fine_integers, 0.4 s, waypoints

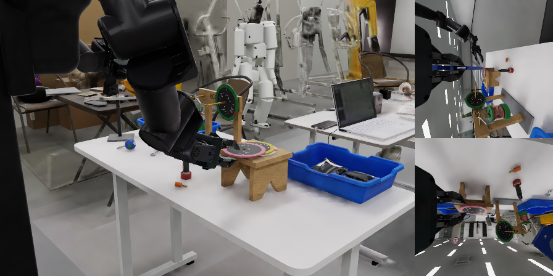R 346 -285 154, 92 21 -33, 33 3 94, 27. L 329 70 303, 19 -92 -35, 98 19 4, 12. Camera -436 -1059 540, 64 71 -30, 75 -67 -1
34621,-28515,15441,13552,16194,11932,2674,32878,7000,30251,13078,15495,-8687,1214

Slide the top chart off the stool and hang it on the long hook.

34337,-27017,13534,10654,14017,14067,2621,32885,7005,30252,13076,15486,-8699,0
